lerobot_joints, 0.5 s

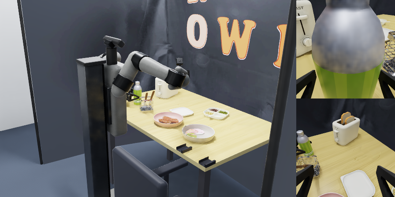R joints -54 70 -59 -129 66 4 -11, 491 -17 316, 49 83 -26, 86 -50 0, 89. L joints -20 75 -66 -74 82 -60 -45, 448 385 73, 81 -57 -10, -58 -82 0, 89. Torso joints 560. Base. Camera -735 -1447 843, 54 77 -34, 82 -57 0
{"right_j1.pos": -54.0, "right_j2.pos": 70.0, "right_j3.pos": -58.9, "right_j4.pos": -129.4, "right_j5.pos": 66.1, "right_j6.pos": 4.0, "right_j7.pos": -10.8, "right_grip.pos": 99, "left_j1.pos": -19.6, "left_j2.pos": 74.6, "left_j3.pos": -65.9, "left_j4.pos": -73.6, "left_j5.pos": 82.2, "left_j6.pos": -60.1, "left_j7.pos": -44.7, "left_grip.pos": 98, "t1.pos": 560.0, "forward.pos": 0.0, "left.pos": 0.0, "turn_left.pos": 0.0}

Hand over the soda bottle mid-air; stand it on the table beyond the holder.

{"right_j1.pos": -54.0, "right_j2.pos": 70.0, "right_j3.pos": -58.9, "right_j4.pos": -129.4, "right_j5.pos": 66.1, "right_j6.pos": 4.0, "right_j7.pos": -10.8, "right_grip.pos": 100, "left_j1.pos": -18.9, "left_j2.pos": 87.2, "left_j3.pos": -69.4, "left_j4.pos": -82.6, "left_j5.pos": 91.3, "left_j6.pos": -64.4, "left_j7.pos": -52.8, "left_grip.pos": 100, "t1.pos": 560.0, "forward.pos": 0.0, "left.pos": 0.0, "turn_left.pos": -0.1}
